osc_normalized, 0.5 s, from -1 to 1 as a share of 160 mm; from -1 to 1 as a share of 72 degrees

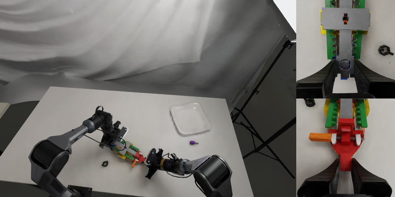R 212 -24 29, 27 68 -68, 93 -37 0, 18. L 288 163 93, -5 -10 -99, -93 37 1, 30. Camera -70 -37 919, 64 3 -77, 9 -100 3

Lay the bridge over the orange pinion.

[0.000, 0.000, 0.000, 0.000, 0.000, 0.000, 0.94, 0.006, 0.007, -0.023, -0.022, 0.005, -0.002, 0.64]
